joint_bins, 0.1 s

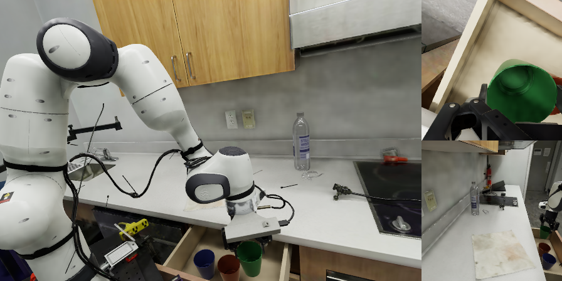R joints -7 21 -13 -142 15 164 -91, 433 -181 2, 1 -1 -100, -84 54 -1, 78. Camera 125 -570 542, 50 81 -31, 81 -57 -17

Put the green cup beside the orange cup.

124 135 132 131 128 132 128 110
